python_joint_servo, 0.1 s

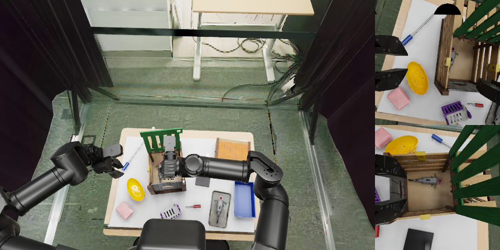R joints -74 -23 91 -104 -149 8 -74, 388 60 192, 15 15 -98, 8 -99 -14, 41. L joints -82 79 -90 -122 30 52 -54, 387 287 203, 7 -25 -97, -97 -26 0, 27. Camera 65 -44 1292, 47 2 -88, 4 -100 0
right.servo_j([-1.295, -0.401, 1.589, -1.814, -2.592, 0.135, -1.297])
right.gripper.move(0.041)
left.servo_j([-1.428, 1.378, -1.568, -2.132, 0.525, 0.907, -0.934])
left.gripper.move(0.027)

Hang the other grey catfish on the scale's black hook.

right.servo_j([-1.298, -0.347, 1.606, -1.736, -2.560, 0.159, -1.262])
right.gripper.move(0.042)
left.gripper.move(0.026)
